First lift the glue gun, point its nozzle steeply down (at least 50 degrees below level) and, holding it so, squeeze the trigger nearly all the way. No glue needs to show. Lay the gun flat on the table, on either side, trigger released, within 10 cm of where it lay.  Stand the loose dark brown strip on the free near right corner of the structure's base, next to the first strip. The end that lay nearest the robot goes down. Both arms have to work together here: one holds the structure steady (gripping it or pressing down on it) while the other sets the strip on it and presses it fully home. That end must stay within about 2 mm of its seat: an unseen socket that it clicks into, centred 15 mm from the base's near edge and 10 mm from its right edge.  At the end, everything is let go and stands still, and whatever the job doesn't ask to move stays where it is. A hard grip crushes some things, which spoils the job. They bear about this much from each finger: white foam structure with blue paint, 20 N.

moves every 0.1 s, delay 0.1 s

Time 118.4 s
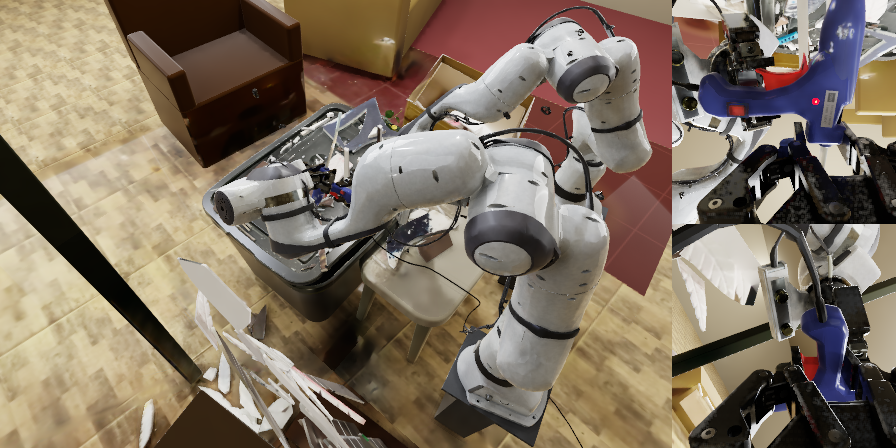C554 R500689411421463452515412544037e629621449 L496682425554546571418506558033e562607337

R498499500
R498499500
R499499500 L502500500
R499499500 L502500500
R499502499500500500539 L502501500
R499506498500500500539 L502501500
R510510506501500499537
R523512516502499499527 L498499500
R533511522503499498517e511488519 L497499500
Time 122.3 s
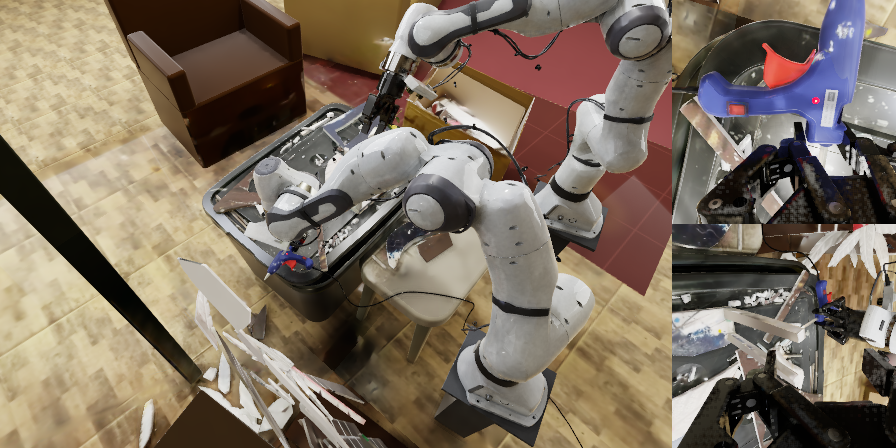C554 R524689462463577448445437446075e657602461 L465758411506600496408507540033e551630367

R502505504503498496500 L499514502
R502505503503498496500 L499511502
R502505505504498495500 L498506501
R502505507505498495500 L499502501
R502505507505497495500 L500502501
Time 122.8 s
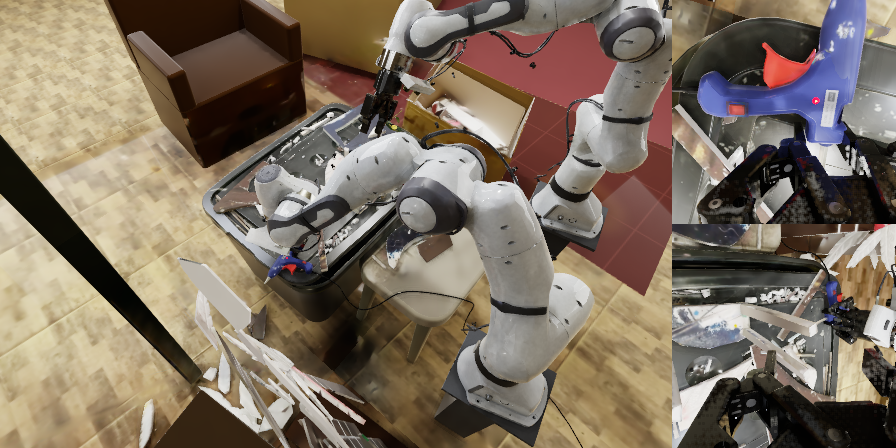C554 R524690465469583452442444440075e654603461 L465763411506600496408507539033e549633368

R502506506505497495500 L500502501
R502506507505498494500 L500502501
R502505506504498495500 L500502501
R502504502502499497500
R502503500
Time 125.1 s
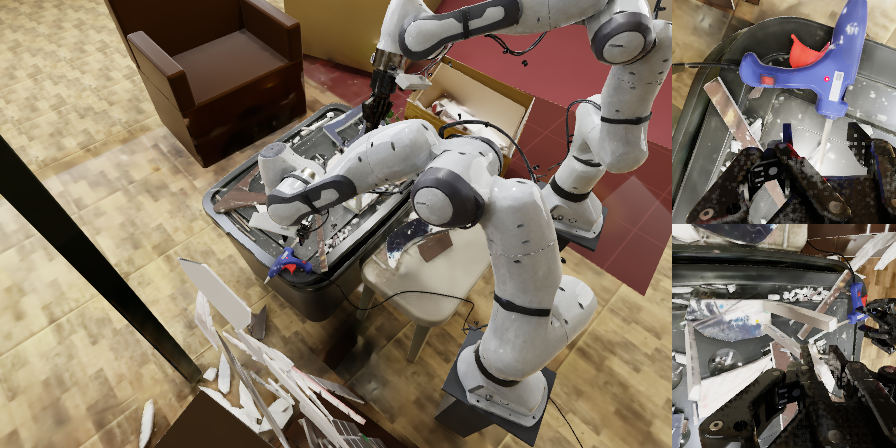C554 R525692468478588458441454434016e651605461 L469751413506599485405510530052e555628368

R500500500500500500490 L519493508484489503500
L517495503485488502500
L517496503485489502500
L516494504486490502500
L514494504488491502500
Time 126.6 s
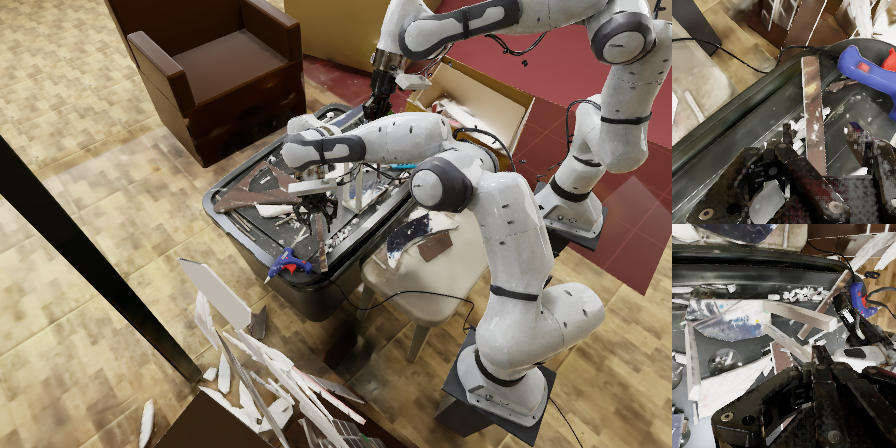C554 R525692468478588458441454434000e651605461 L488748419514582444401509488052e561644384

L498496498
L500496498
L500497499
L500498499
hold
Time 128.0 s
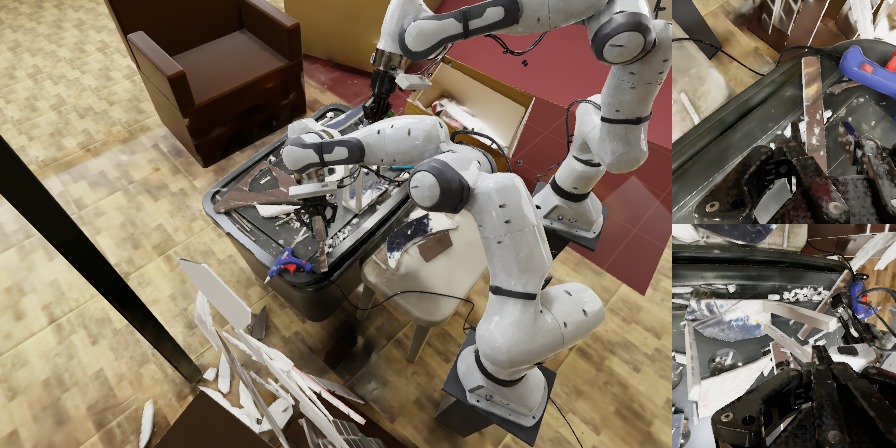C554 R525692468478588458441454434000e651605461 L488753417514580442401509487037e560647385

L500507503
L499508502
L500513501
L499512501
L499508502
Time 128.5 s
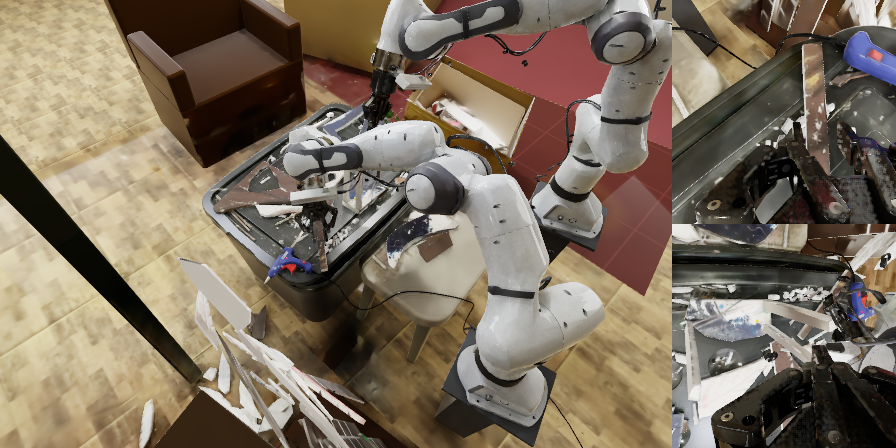C554 R525692468478588458441454434000e651605461 L488758418514580441401508487036e559651386

L499507502
L500509502
L500510502
L499506502
L499502502
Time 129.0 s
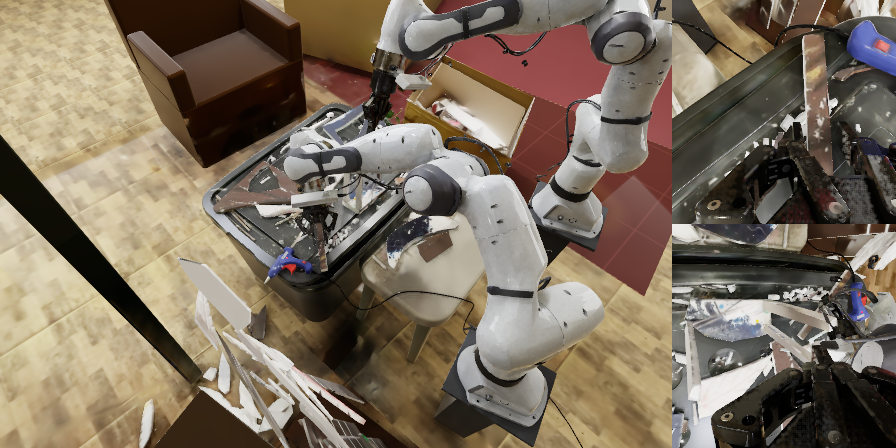C554 R525692468478588458441454434000e651605461 L488761418514580441401508487036e559652387

hold
hold
hold
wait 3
L500501500500500499464
L501501500500500499464
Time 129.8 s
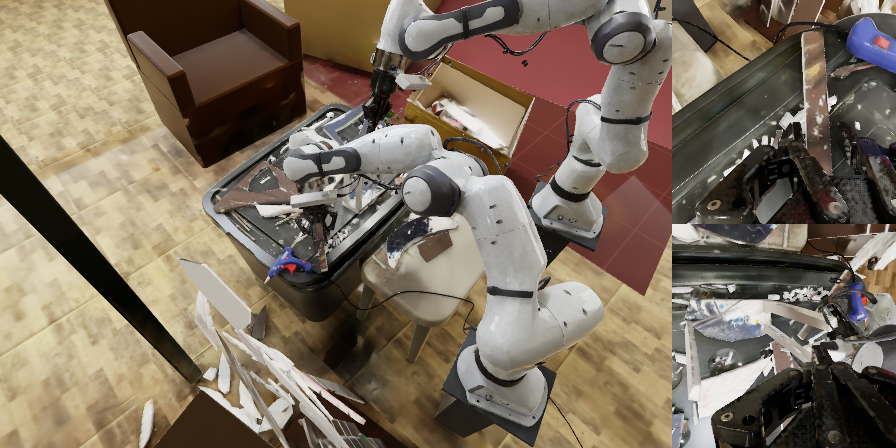C554 R525692468478588458441454434000e651605461 L488762418515580442401508487034e558653386

L500500500500500500467
L500500500500500500478
L500500500500500500485
L500500499500500500485
L500500499500500500485
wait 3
L503485498502500500490
L506471497503500501490
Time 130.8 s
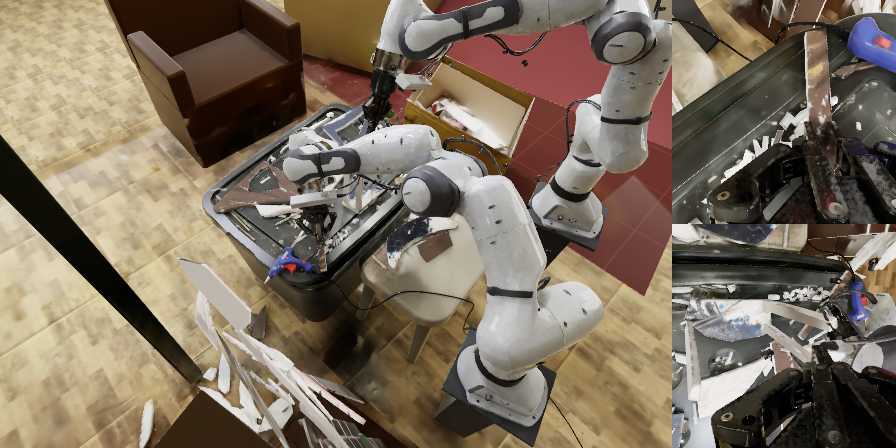C554 R525692468478588458441454434000e651605461 L488761418515580442401509487016e559651386

L508462495504500501490
L515469497510501502490
L521478498516500502490
L527478497519500502490
L526476497518500502490
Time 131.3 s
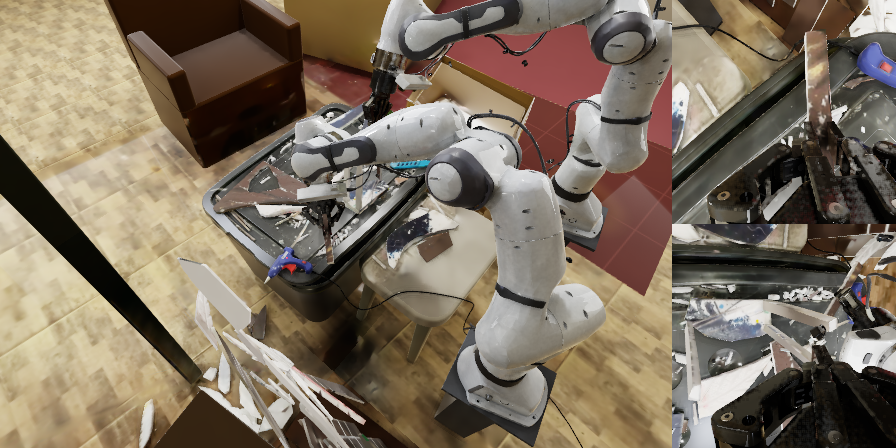C554 R525692468478588458441454434000e651605461 L495745418513590458401509488016e567629376

L524479500518500503490
L525480500518500502490
L525478499519500502490
L525477499519500502490
L526479501519500503490
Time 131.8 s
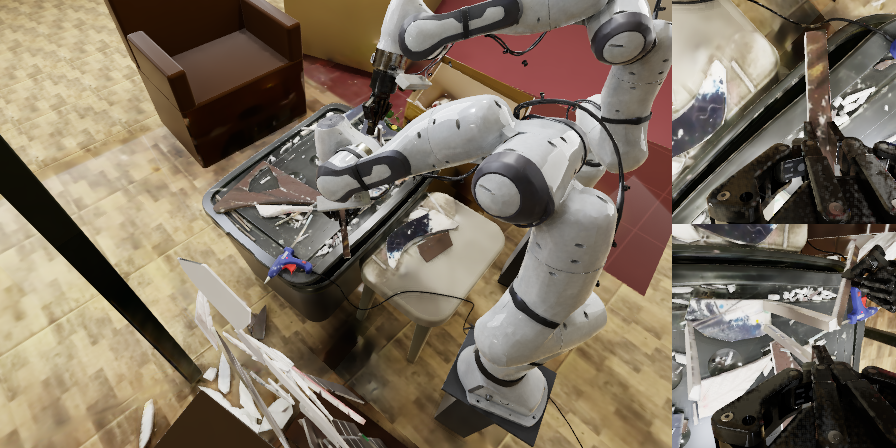C554 R525692468478588458441454434000e651605461 L507733418509599490401508491016e577607354

L527480503518499502490
R497502495501495502500 L529484508518499502490
R494505489502491504500 L531486511518500502490
R493506488502491504500 L532493516517500503490
R493506490502493504500 L532498518516500502490
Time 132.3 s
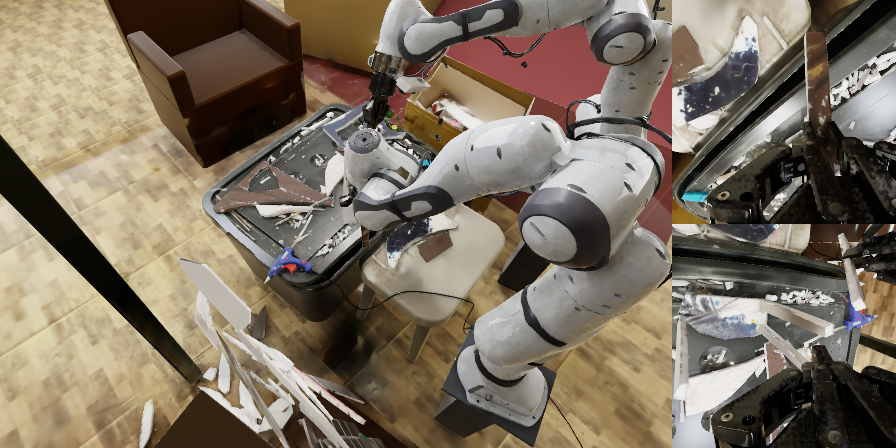C554 R524693466478588458448453428000e650605460 L522723421505597523401507492016e585598333

R495503493501494503500 L525501516512500502490
R495503492501494503500 L523500519511500501490
R494505491502494503500 L523499523512500502490
R494504491502494504500 L525499526513500501490
R495504491501494503500 L520502528511499502490
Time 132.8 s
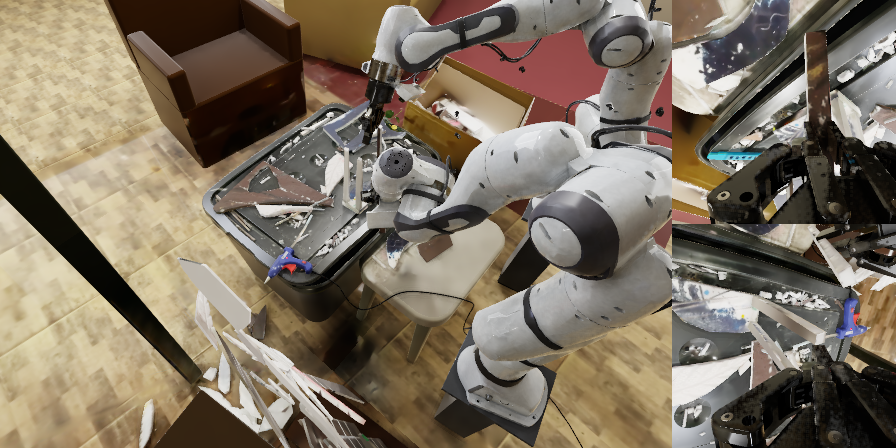C554 R522695461478588459459453422000e649606459 L535723431502590544400505494016e589598330

R496504493501494503500 L512501533510500501490
R494505492501493503500 L511502538510500501490
R493505491502493503500 L510502538509500501490
R494505491501494503500 L508501537509500502490
R495504492501494503500 L506501535508500502490
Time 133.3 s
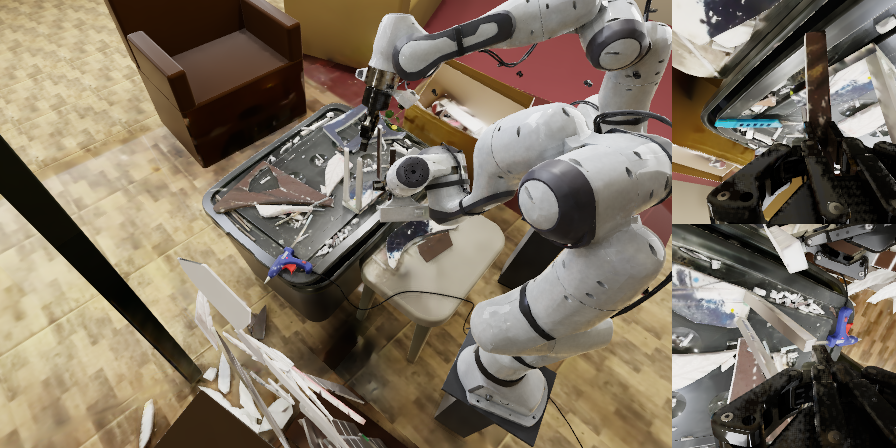C554 R519697457478588459472454416000e647607458 L543724448500581559400504494016e590599340

R497503495501496502500 L503501523505500501490
R497507497 L504500520504500500490
R498509498500499501500 L504499518504500500490
R498511499 L504500520505500500490
R498508499 L503502516503500501490
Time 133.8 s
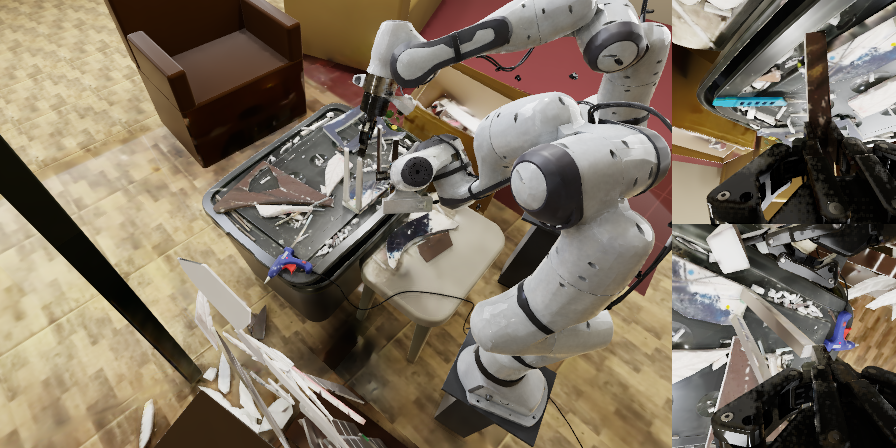C554 R518701455478588459477454414000e645608458 L545724459499575566400503494016e591602349

R499505499500499501500 L502499513503500501490
R499504498 L503499511
R499504499 L503500510502500500490
R499504499 L501500510502500500490
R498505499500499500500 L501500510503500500490
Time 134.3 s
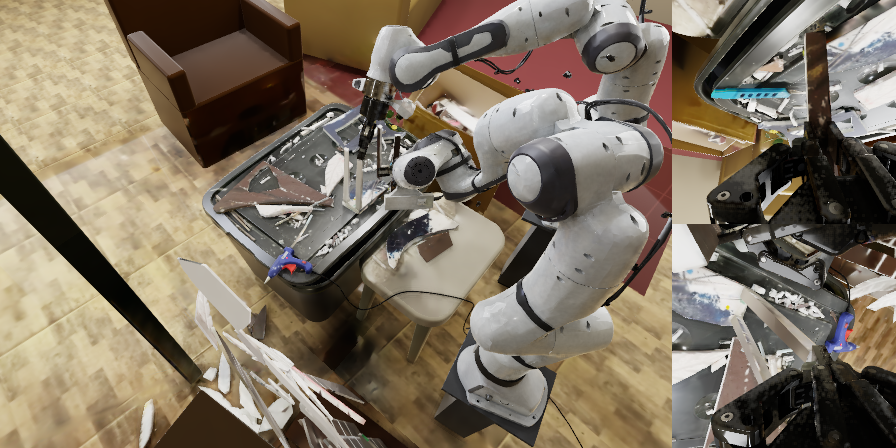C554 R518703454478588459478454414000e645608458 L547724464498573568400503494016e592603352

R499505499 L502500510
R499504500 L501500506
R499503500 L501499504
R499503500 L500499502
R499503500 L500499502
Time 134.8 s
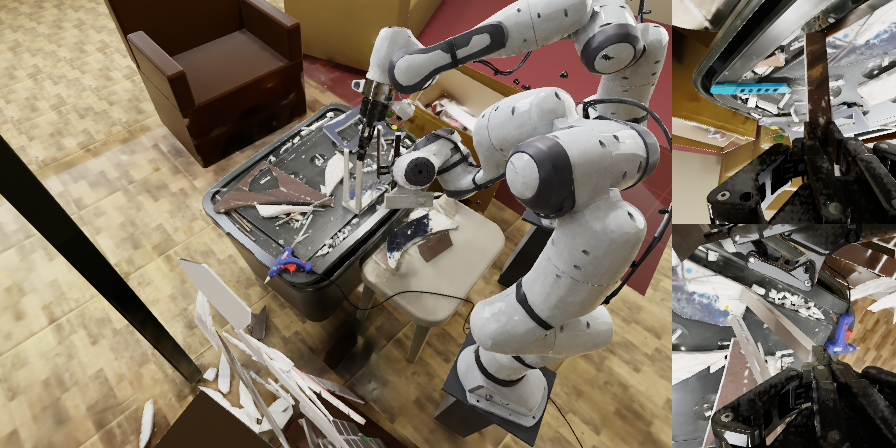C554 R518704454478588458479454414000e644608458 L547725466498572570400503494016e592604354

R499502500 L500499502
R500502501 L500499502
R500502501
R500502501
R500502500
R500502500
R500502500 L496501515503500500490
R500502500 L492503529506500501490
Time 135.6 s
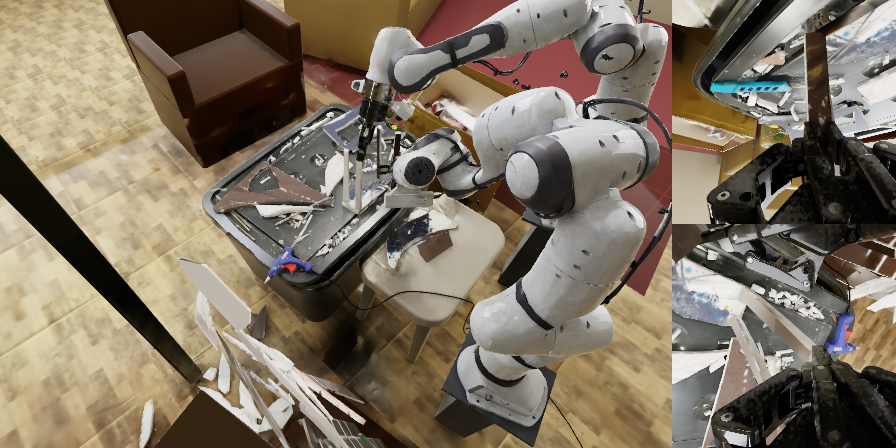C554 R518704454478588458479454414000e644609458 L547724467498571570400503494016e591605355

R500502500 L489505536508500501490
R500502500 L493504522505500501490
R500502501 L496505514503500501490
R500502501 L496509512503500501490
R500502500 L497511512
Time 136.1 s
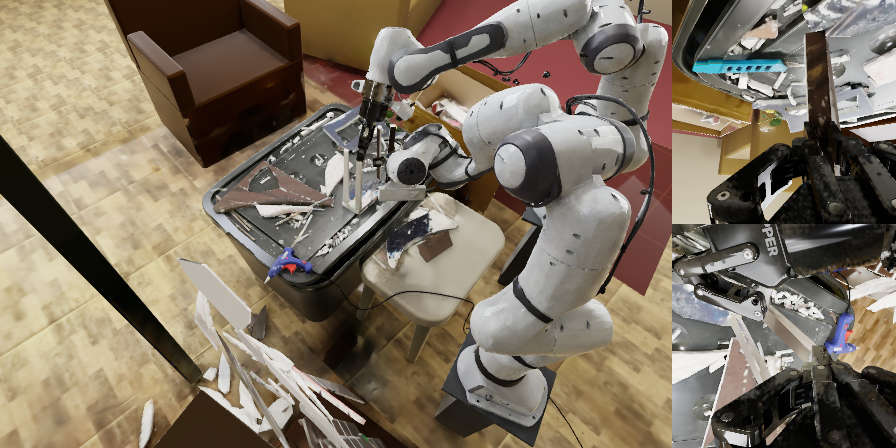C554 R518704454478588458479454414000e644609458 L544727479498565576400503495016e591609363

R500502500 L497512504
R500502500 L500508498
R500502500 L500509498
R500502500 L500507499
R500502501 L500505499
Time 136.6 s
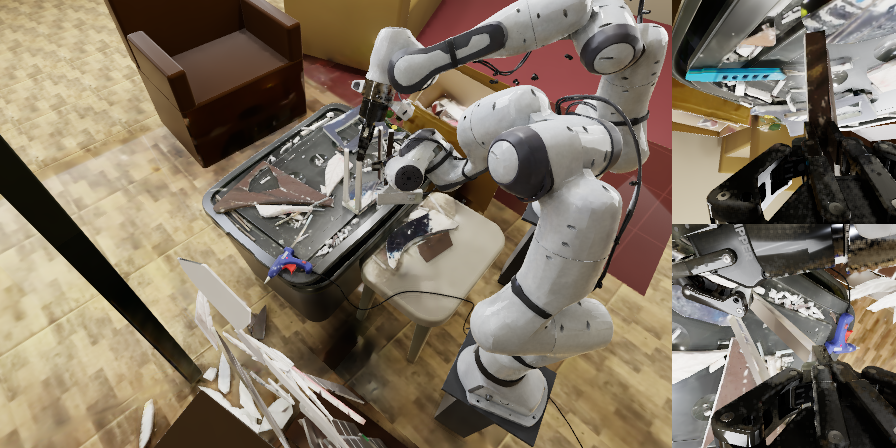C554 R518704454478588458479454414000e644609458 L543733480498564577400503495016e590613368

R500502501 L500504499
R500502500 L500507499
L500508499
L500507499
L500506499
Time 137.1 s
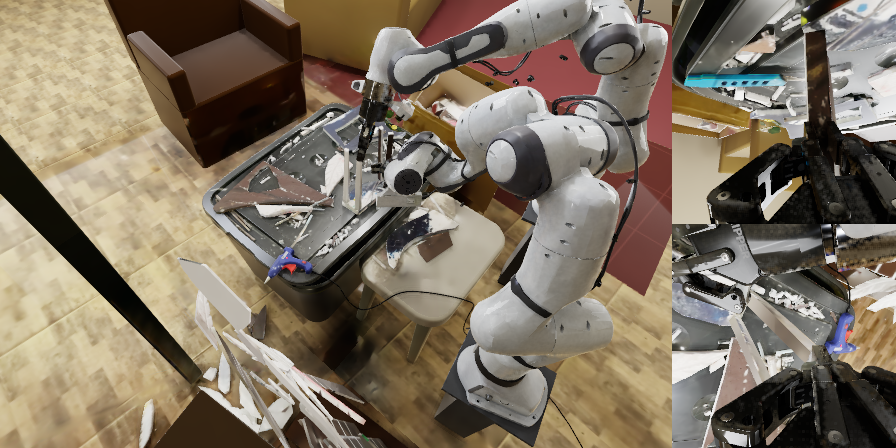C554 R518704454478588458479454414000e644609458 L543735480498563577400503495016e590614369

L500505498
L500505498
L500505498
L501505498
L501505498
L500505498
L500505497
L501505497
L501504497499500500521
L501503496499500500521
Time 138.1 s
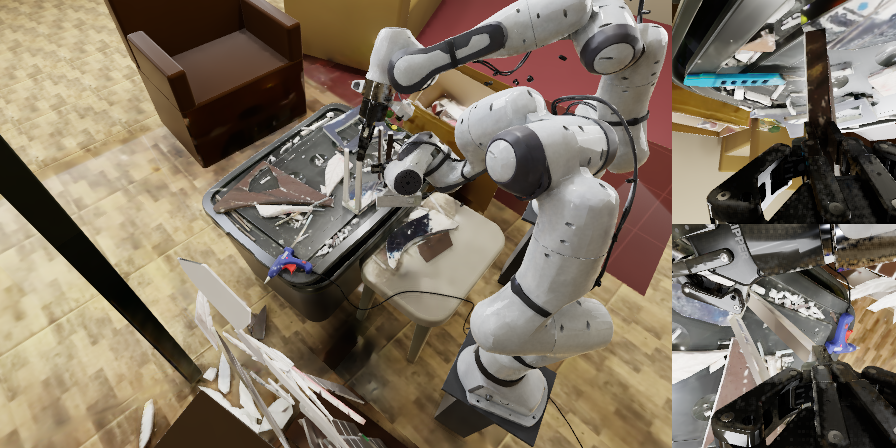C554 R518704454478588458479454414000e644609458 L543735481498563578400503495016e590613369

L501495487499500500521
R500502501 L501482482500500500511
R500502501 L503473474
R500502501 L506474472
L507478472
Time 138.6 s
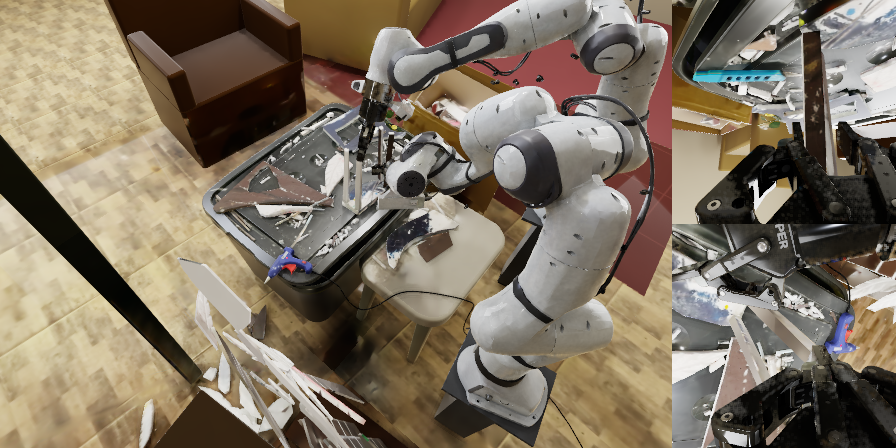C554 R518704454478588458479454414000e644608458 L544729473498563577400503494036e590608361

R503482504 L509472469
R505462508 L512467464
R508459509 L509477475
R508473507 L504493491
R505492506 L500506502
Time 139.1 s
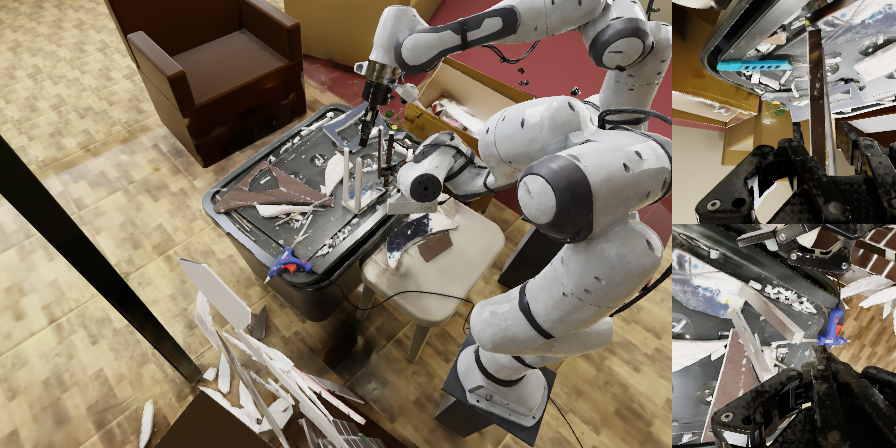C554 R520692457478588458479454414000e648606458 L548716459498563578400503495036e591600342

R504491505 L500503502
R504487504 L500498500
R505489504
R503492503
R503492503
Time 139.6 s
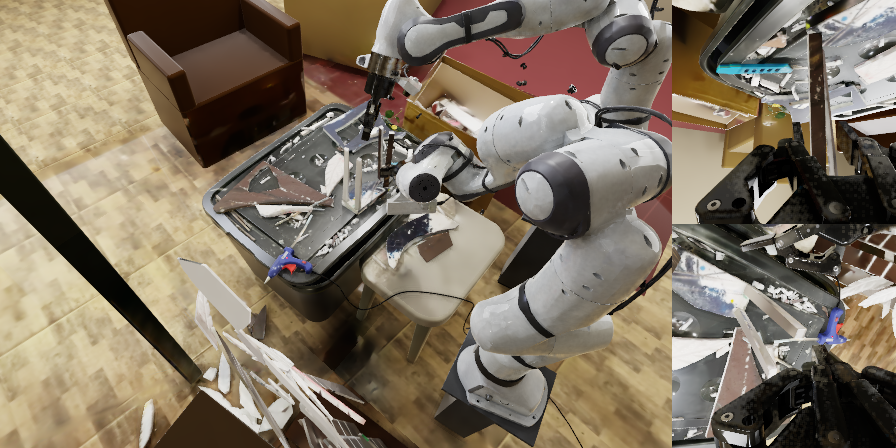C554 R521689459478588458479454414000e650605459 L548717460498563577400503495036e591600343

R504490503
R504491502
R503495501
R501497500
R501498500
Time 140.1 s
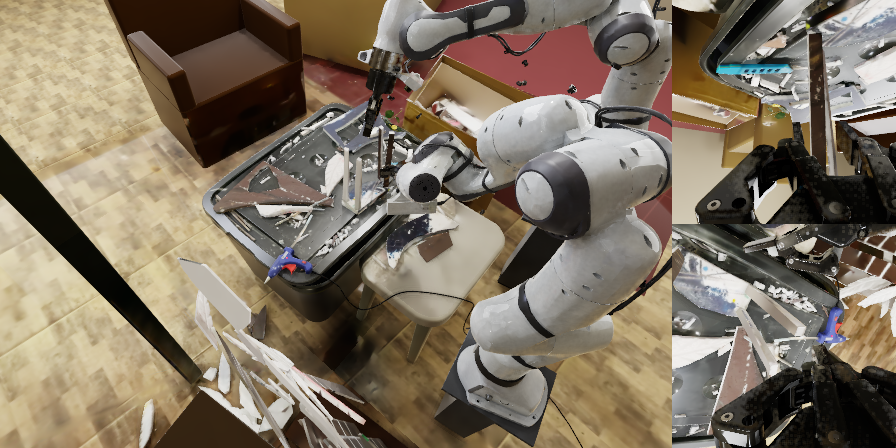C554 R522686460478588458479454414000e651605459 L548717460498563577400503495036e591600343

R501497500
R501497500
R501498500
R501498500
hold
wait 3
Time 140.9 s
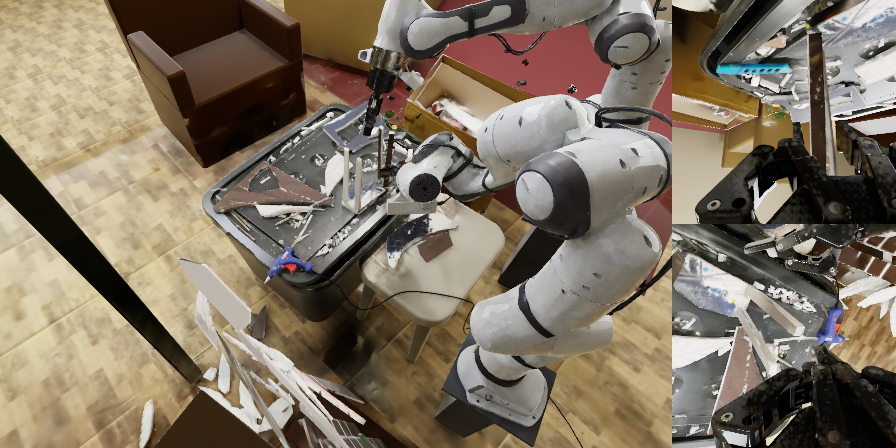C554 R522686460478588458479454414000e651605459 L548717460498563577400503495036e591600343

hold
hold
hold
hold
hold
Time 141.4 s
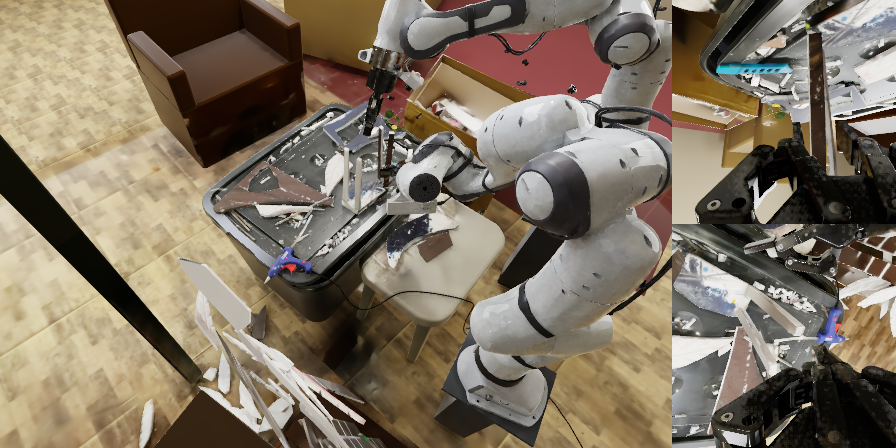C554 R522686460478588458479454414000e651605459 L548717460498563577400503495036e591600343

hold
hold
hold
hold
hold
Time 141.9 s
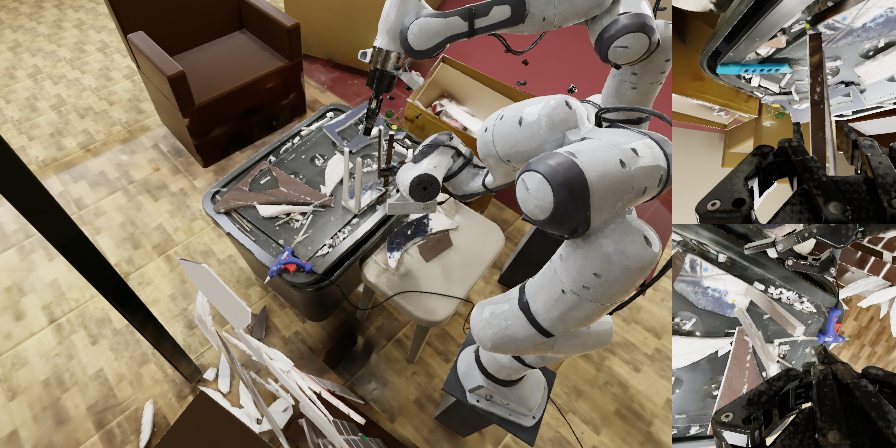C554 R522686460478588458479454414000e651605459 L548717460498563577400503495036e591600343

done
